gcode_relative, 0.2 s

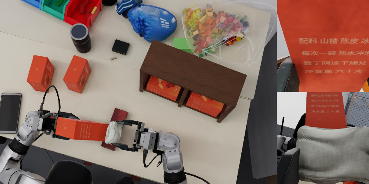R 223 -53 290, -16 97 19, 96 11 26, 56. L 208 75 247, 3 -89 45, -96 -15 -25, 49. Camera 42 -174 1392, 28 8 -96, 30 -95 0

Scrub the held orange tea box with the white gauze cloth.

T1 G91 G1 X10.3 Y-1.8 Z24.0 A6.7 B3.0 C2.6 S16.7
T2 G91 G1 X7.4 Y-0.6 Z18.4 A-7.8 B-0.2 C-0.4 S6.4
